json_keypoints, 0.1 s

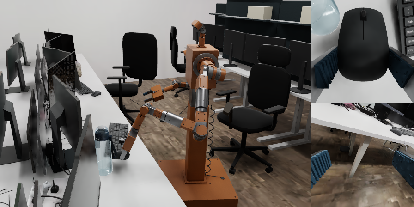R 390 -393 58, 93 0 -36, 12 -94 31, 88. L 522 576 63, 41 -6 -91, -15 -99 0, 60. Base. Camera 411 1973 867, -4 -94 -34, -100 5 0
{"right": {"points": [277.8, -393.5, 101.1, 383.1, -342.2, 41.2, 396.6, -443.8, 75.2]}, "left": {"points": [473.1, 583.7, 172.7, 516.0, 536.5, 63.3, 527.7, 616.1, 63.2]}, "base": [0.0, 0.0, 0.000]}

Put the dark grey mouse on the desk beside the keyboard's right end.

{"right": {"points": [277.7, -393.5, 101.1, 383.1, -342.2, 41.2, 396.5, -443.9, 75.1]}, "left": {"points": [473.6, 576.2, 175.6, 518.3, 539.5, 66.3, 526.7, 598.8, 66.2]}, "base": [-0.2, 0.1, 0.001]}
